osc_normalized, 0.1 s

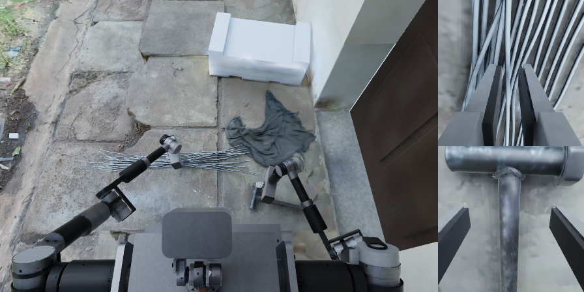R 412 -238 119, 2 9 -100, 97 -23 0, 46. L 628 197 41, 13 -9 -99, 97 24 11, 9. Camera -27 -42 1412, 47 2 -88, 0 -100 -2

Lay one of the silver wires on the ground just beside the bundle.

[0.000, 0.000, 0.000, 0.000, 0.000, 0.000, -0.13, 0.006, -0.002, -0.031, 0.000, 0.000, 0.000, 0.77]
